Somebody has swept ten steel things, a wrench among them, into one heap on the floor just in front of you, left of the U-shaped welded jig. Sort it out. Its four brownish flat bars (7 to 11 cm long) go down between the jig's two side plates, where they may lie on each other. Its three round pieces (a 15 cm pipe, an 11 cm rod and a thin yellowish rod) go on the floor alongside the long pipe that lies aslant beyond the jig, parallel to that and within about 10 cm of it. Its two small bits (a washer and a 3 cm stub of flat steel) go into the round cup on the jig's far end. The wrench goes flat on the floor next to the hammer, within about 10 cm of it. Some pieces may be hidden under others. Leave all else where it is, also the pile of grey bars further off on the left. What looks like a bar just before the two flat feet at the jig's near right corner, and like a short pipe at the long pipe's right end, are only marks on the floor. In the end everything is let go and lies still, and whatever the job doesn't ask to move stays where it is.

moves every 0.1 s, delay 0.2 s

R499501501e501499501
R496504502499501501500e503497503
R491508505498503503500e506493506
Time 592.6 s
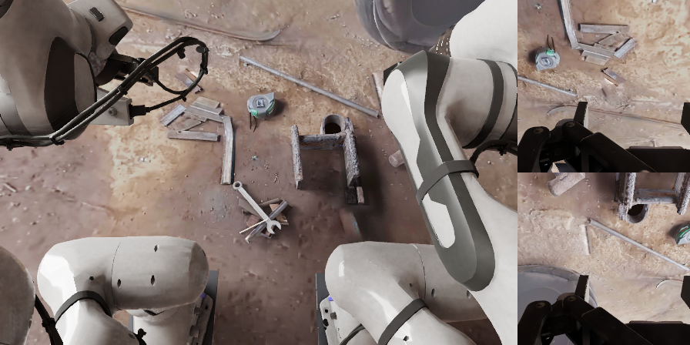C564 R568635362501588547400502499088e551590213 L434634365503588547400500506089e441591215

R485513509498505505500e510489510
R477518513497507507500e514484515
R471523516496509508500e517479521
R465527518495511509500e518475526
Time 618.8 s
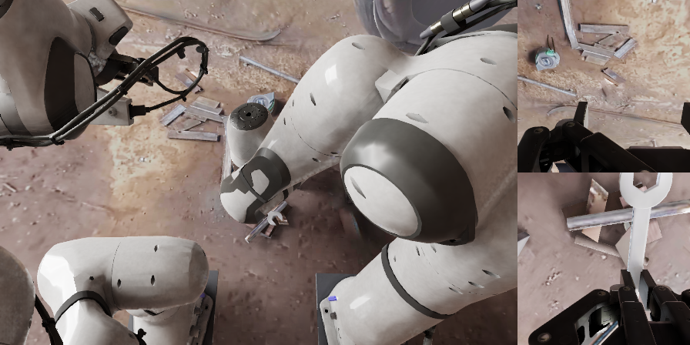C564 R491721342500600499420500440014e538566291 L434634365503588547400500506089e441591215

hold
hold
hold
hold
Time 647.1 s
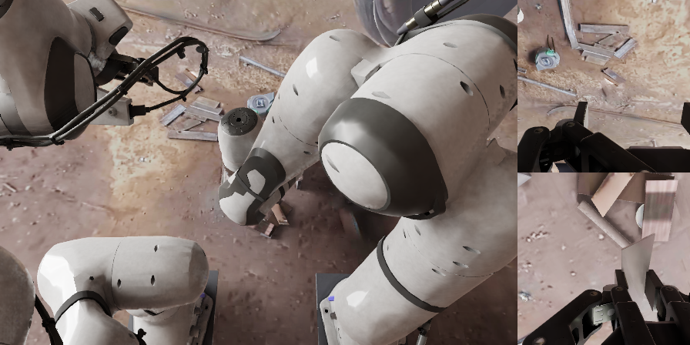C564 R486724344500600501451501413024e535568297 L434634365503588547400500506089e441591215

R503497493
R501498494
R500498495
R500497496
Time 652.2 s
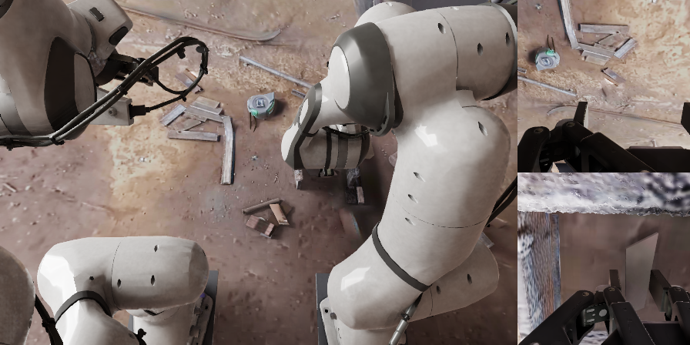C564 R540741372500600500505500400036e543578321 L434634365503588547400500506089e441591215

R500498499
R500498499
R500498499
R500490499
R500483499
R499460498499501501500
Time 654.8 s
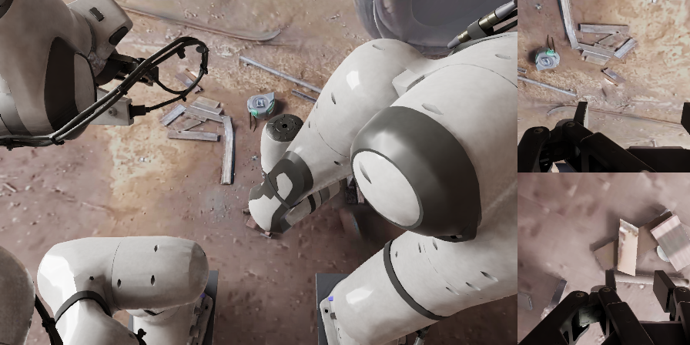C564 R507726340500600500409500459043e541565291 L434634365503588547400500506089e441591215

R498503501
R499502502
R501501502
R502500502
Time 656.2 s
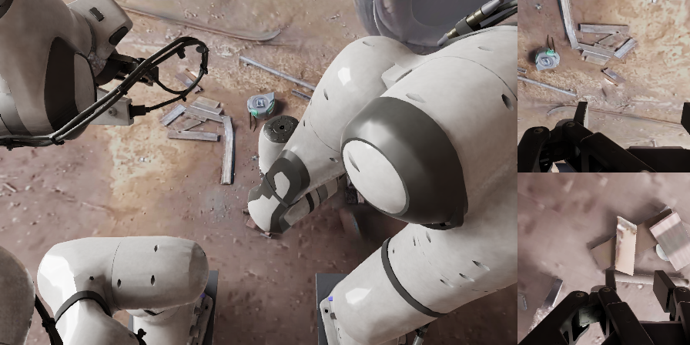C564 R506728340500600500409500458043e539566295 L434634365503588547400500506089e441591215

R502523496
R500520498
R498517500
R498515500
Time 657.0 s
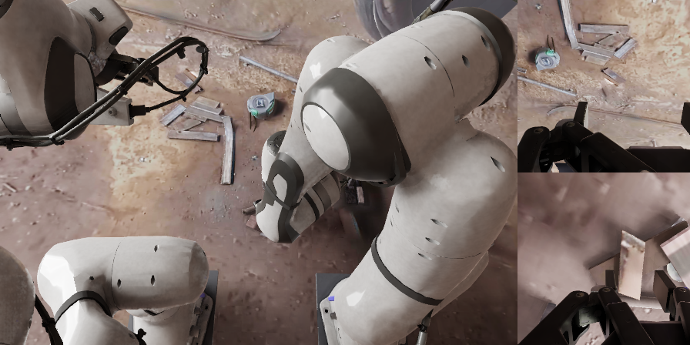C564 R507738339499600499409499458043e532572307 L434634365503588547400500506089e441591215

R500508500
R500505500
R500503501
R500502501
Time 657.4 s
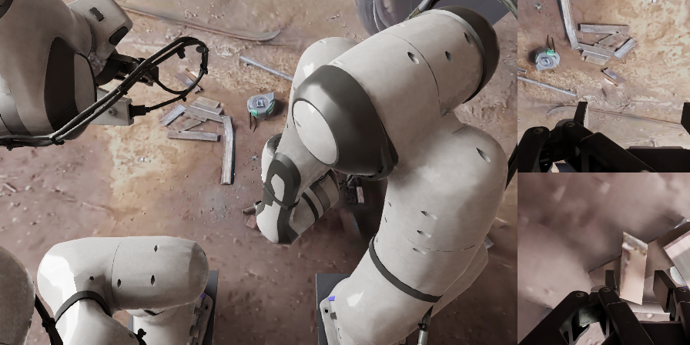C564 R507741339499600499409499458043e531574309 L434634365503588547400500506089e441591215

hold
hold
hold
hold
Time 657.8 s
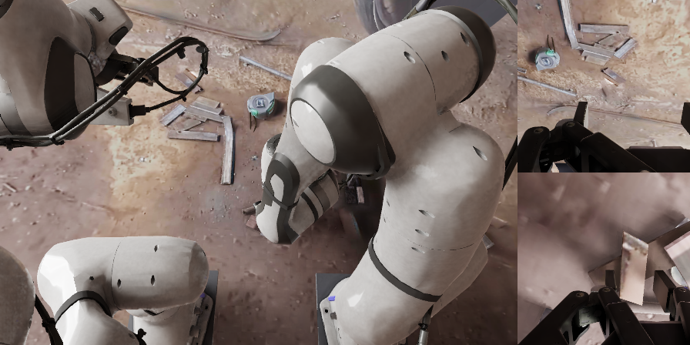C564 R507741339500600499409499458043e530574309 L434634365503588547400500506089e441591215

R500501500500500500460
R500500500500500500460
R500500500500500500460
R501500500500500500469
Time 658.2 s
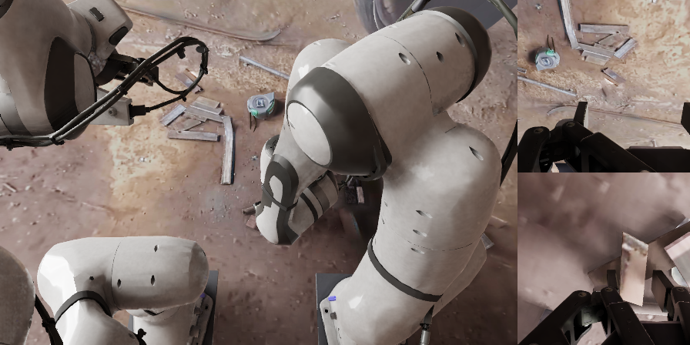C564 R507741339500600500409500459035e529574309 L434634365503588547400500506089e441591215

R500499500500500500477
R500499500500500500477
R500499500500500500477
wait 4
R500495500
R500491500
R500479500
R500467500
R502452499
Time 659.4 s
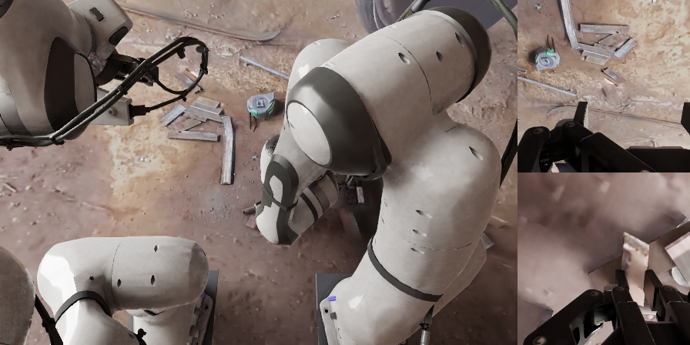C564 R506741339500600500409500459023e530574308 L434634365503588547400500506089e441591215

R505440498
R508443496
R510451495
R511467492
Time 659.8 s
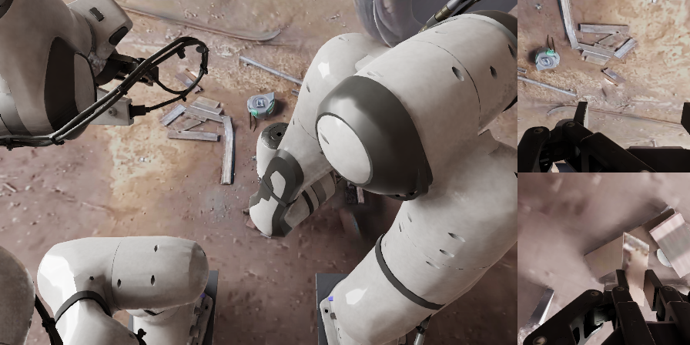C564 R504732340499600499408499460023e536569300 L434634365503588547400500506089e441591215

R511481492
R510491492
R508496493
R506497494
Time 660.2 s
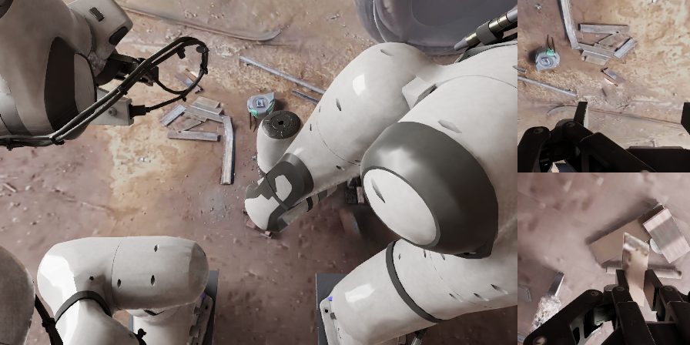C564 R505722340500600501408500460023e543564287 L434634365503588547400500506089e441591215

R506497496
R505496497
R504496498
R502497499
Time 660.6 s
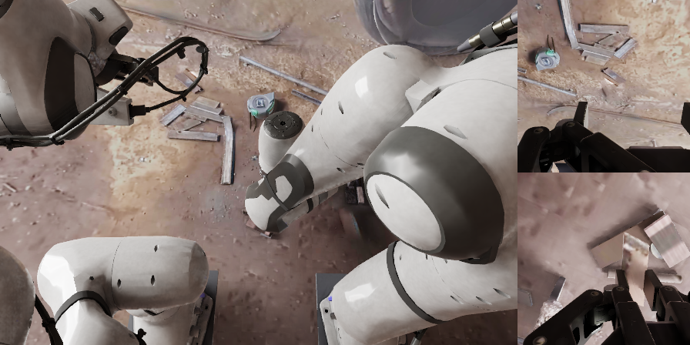C564 R506722339500600500409500459023e543564286 L434634365503588547400500506089e441591215

R500498499
hold
hold
hold
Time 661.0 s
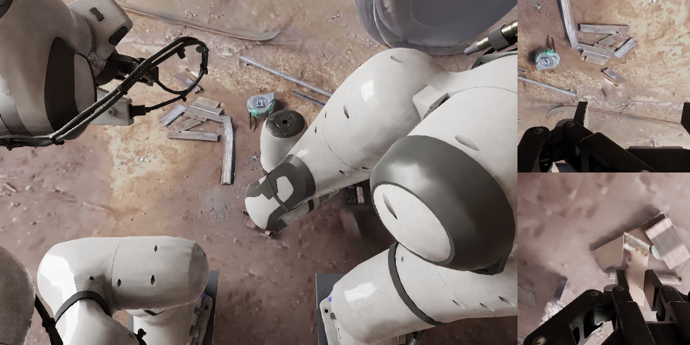C564 R507721339500600500409500459023e544564284 L434634365503588547400500506089e441591215

hold
R503499502500496500490
R506496504500492500490
R515491510500481500490
R524485516500472500490
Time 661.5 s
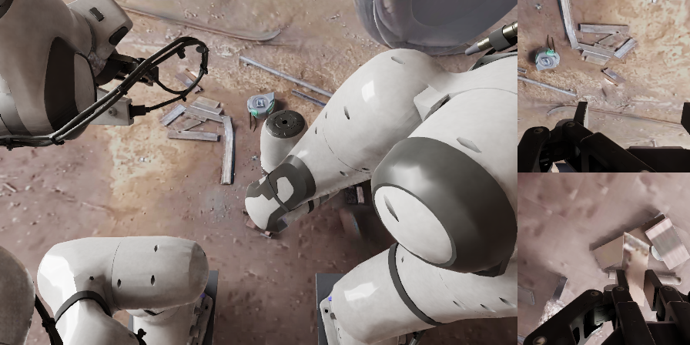C564 R507721339500600500410500457023e545564284 L434634365503588547400500506089e441591215

R534483523500463500490
R540483527501457500490
R545487530501453500490
R548492531501451500490
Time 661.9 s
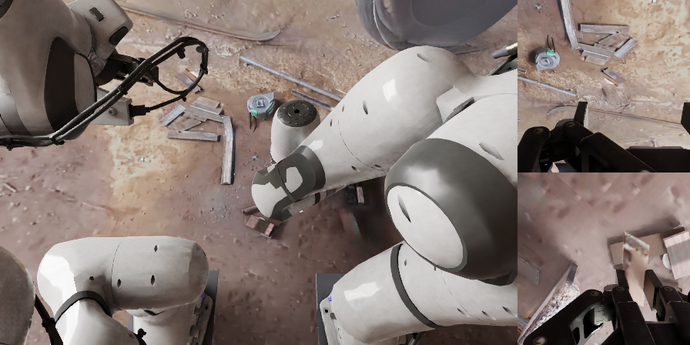C564 R513718343500600499426499433023e548563282 L434634365503588547400500506089e441591215

R548497534501450499490
R547500538501449499490
R541505546501456499490
R535511553500464498490
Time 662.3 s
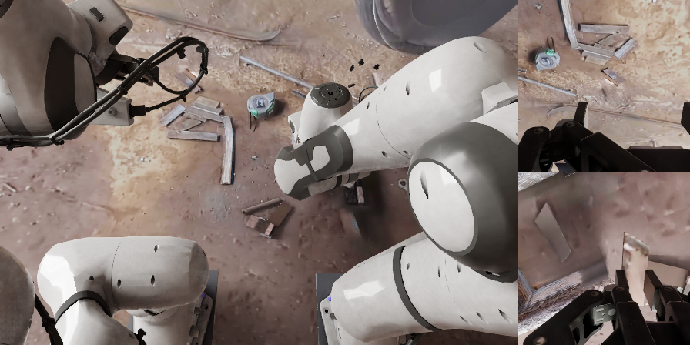C564 R527715351499600500466499406023e553563281 L434634365503588547400500506089e441591215

R525526554500477497490
R515540554499487497490
R507551542499493497490
R504558533500496496490
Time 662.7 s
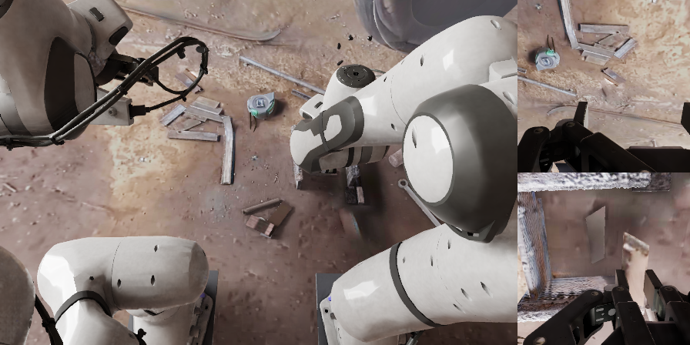C564 R537716362497600500499500400023e553564288 L434634365503588547400500506089e441591215

R503556522501498496490
R503550516501499496490
R505541513501499497490
R505534513
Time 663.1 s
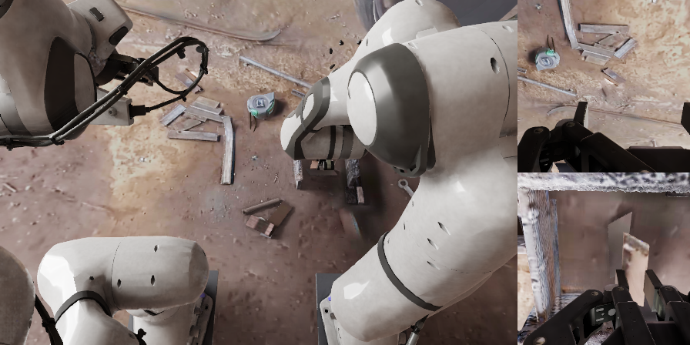C564 R537728368498600498503498400023e544569305 L434634365503588547400500506089e441591215

R505526513
R505521512503500499490
R504516511503500499490
R504512510503500499490
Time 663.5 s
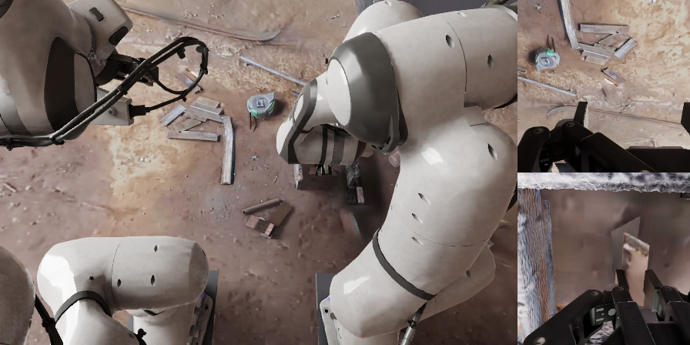C564 R537736369499600497504497400023e541574314 L434634365503588547400500506089e441591215

R504509509
R503508509
R503508509503500499514
R503508509503500499511
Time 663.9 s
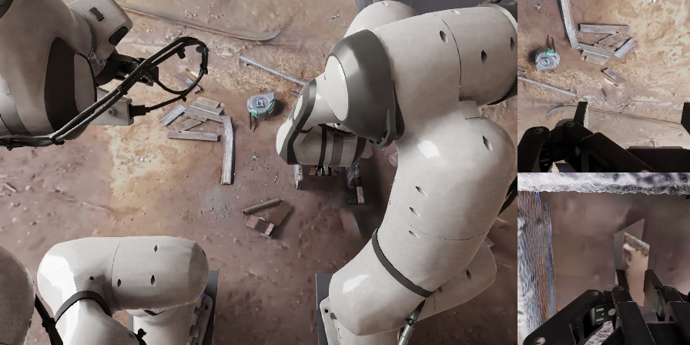C564 R537738370499600497504497400023e541575316 L434634365503588547400500506089e441591215

R503508507502500499511
R503507504
R501505502
R500502501
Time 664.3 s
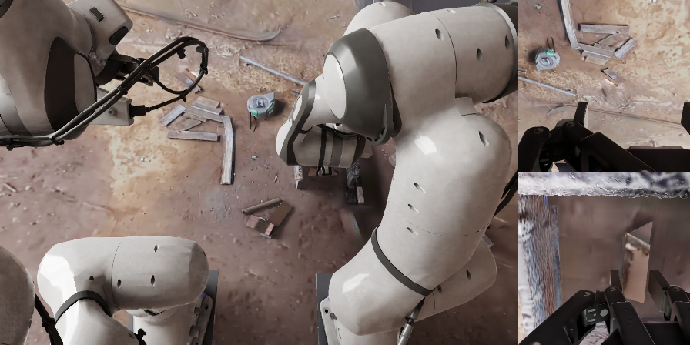C564 R538739371500600500503500400034e541576318 L434634365503588547400500506089e441591215

hold
hold
R500498499
R500498499
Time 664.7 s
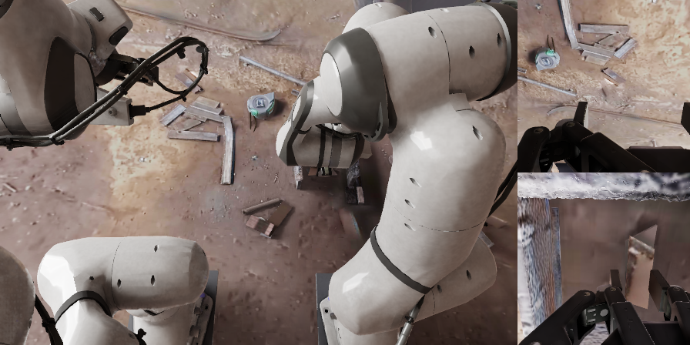C564 R538740372500600500504500400034e541577319 L434634365503588547400500506089e441591215

R500498499
R500498499
R500498499
R500498499
R500498499
R500490499
R500482499
R500460499
R500440495
R490430485498506500500
R480427474498512500500
R462446454498515500506
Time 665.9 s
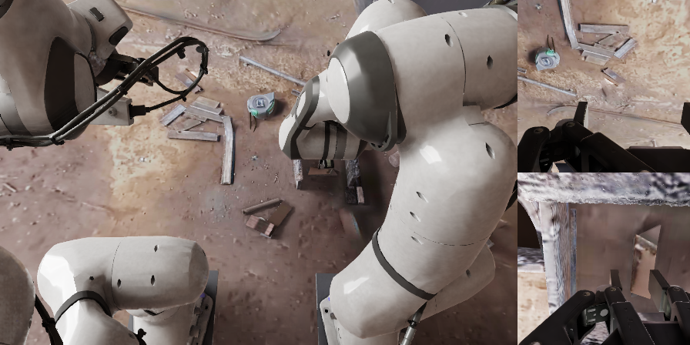C564 R539732375500600501504501400034e542573311 L434634365503588547400500506089e441591215

R450465440498517500506
R441485429498517500508
R437497426498517499500
R436505427498518498506
